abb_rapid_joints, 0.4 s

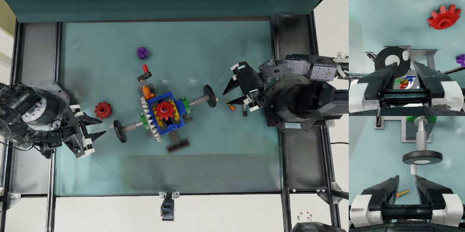R joints -22 -31 60 41 39 -71, 13 -206 125, -21 56 -80, 93 36 1, 29. L joints -45 -24 58 48 49 83, -85 219 118, 21 -57 -80, 93 36 -1, 30. Camera -161 -10 797, 16 -2 -99, -2 -100 2
T_ROB_R: MoveAbsJ [-21.9,-31.3,60.5,41.2,38.7,-70.8], vmax, fine, tool0;
T_ROB_R: g_MoveTo 29.4;
T_ROB_L: MoveAbsJ [-44.8,-23.6,57.7,47.8,48.9,83.4], vmax, fine, tool0;
T_ROB_L: g_MoveTo 29.8;

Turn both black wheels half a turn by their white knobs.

T_ROB_R: MoveAbsJ [-22.1,-23.9,61.7,50.2,32.7,-82.4], vmax, fine, tool0;
T_ROB_R: g_MoveTo 28.7;
T_ROB_L: MoveAbsJ [-40.7,-18.6,58.9,52.9,42.4,79.7], vmax, fine, tool0;
T_ROB_L: g_MoveTo 29.5;
